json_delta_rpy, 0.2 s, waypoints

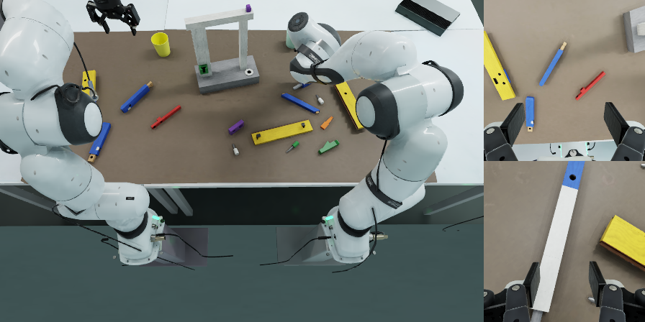R 611 -323 103, 26 -43 -86, -70 -70 14, 52. L 553 404 335, -2 2 -100, -9 -100 -2, 88. Camera -226 3 1034, 40 0 -92, -1 -100 0

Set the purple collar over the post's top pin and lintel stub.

{"right": {"position": {"x": 28.0, "y": -24.1, "z": -16.6}, "rotation": {"roll": -0.4, "pitch": -6.1, "yaw": -6.4}, "grip": 0.60}}
